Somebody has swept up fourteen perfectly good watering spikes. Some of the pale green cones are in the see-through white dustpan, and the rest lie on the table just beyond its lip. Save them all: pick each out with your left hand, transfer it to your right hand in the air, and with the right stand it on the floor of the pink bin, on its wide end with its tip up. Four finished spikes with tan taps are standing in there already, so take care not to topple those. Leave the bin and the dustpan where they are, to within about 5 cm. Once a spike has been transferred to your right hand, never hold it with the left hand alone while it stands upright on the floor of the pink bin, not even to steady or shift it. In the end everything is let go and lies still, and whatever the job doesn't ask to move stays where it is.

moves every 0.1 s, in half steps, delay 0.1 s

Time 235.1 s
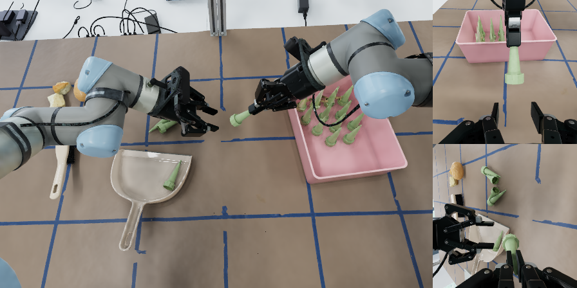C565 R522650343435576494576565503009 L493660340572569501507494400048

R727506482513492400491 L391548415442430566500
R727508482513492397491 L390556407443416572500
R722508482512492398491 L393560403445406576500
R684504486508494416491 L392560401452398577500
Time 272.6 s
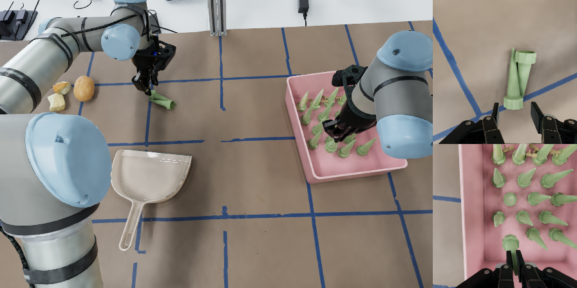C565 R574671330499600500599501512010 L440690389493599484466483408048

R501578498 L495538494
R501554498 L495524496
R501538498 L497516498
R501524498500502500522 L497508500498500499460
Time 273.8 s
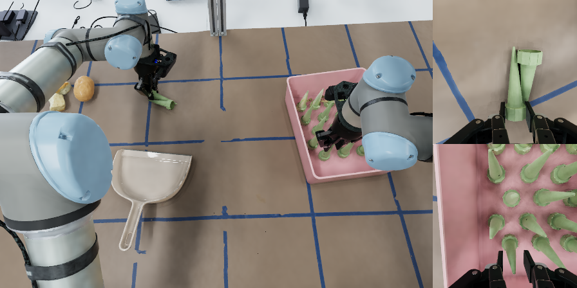C565 R574681330499600500599501511032 L440695388494599484465483408030

R500484500 L500482503
R498454499 L504456501501498498490
R498424499 L509430502
R481392505501502508500 L532408484504494488490
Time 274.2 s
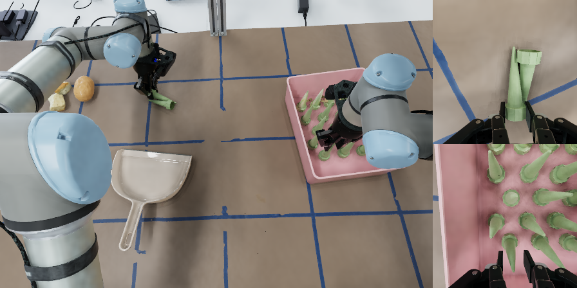C565 R574679330500600499599500511032 L440692388494599484466483408030

R463370509502502517500 L553394467506490479490
R421370518501504536500 L591398436508482463490
R385376526500506553500 L622410409507476450490
R349388536498508569500 L645420389508470440490
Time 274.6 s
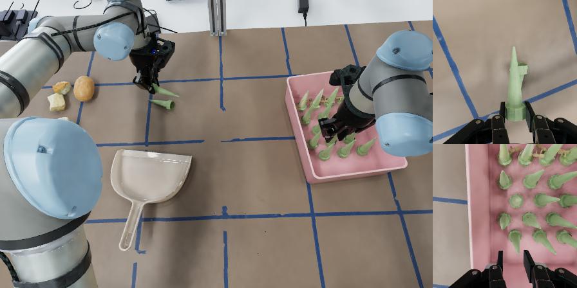C565 R570666331493600500599507511032 L446682385503599486468488406030

R323400541497510580500 L662428377506468432490
R307406546495510589500 L669434370504466428490
R297412549494510594500 L673436365503466427490
R305418548494508591500 L674436363500466424490
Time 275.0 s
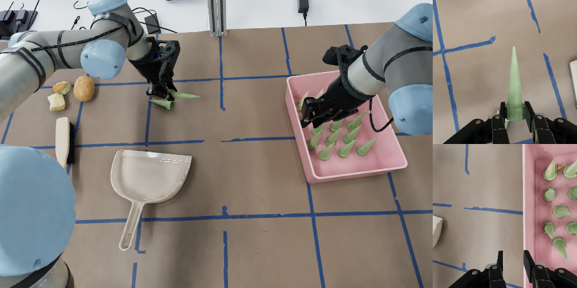C565 R547653336458591499590542506032 L467672369535593492481499402030

R315422545492508587500 L675436362498466423490
R348436538494506571500 L666438367496470426490
R381448531495506556500 L660440373495474431490
R423466519497504538500 L630452395495480444490
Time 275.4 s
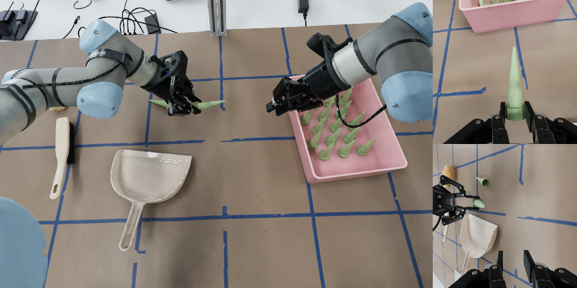C565 R526645342430571498571570502032 L487665353563578498495502400030

R453478512499502522500 L603460417495484456490
R475488506499502512500 L568474444496490472490
R489492504 L541484466498494483490
R495496504 L523492480497498490490
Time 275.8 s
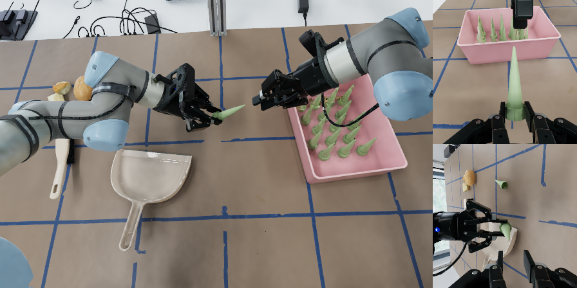C565 R520642343424565498565576501032 L499661344575566502502501400030

R497496500 L513496490
R499498502 L508498493
L505498496
L502500497
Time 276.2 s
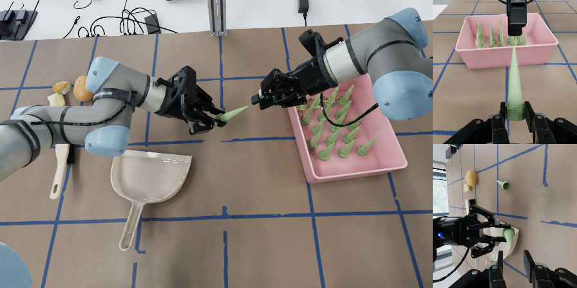C565 R520642343423564499564577500032 L500660343577564502502500400030

hold
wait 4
R493508500
R484514498
R464530498498498499500
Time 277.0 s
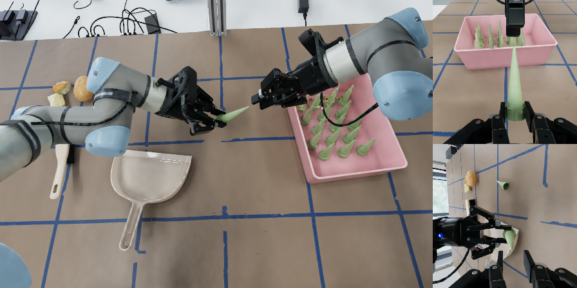C565 R520642343423564499564577501032 L500660342577564501502499400030

R447544497
R438552498
R437554497
R447546497
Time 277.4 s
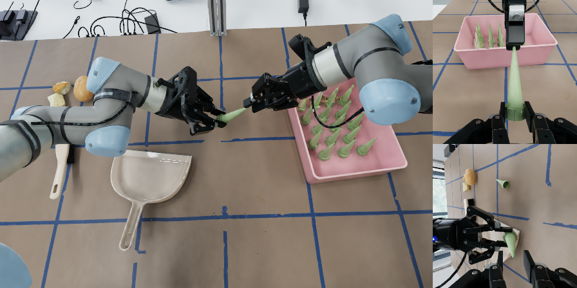C565 R514647343424565498565576501032 L500660342577564501502499400030

R460536497
R474522498500498500468
R486512499500498500468
R493506500500498500468
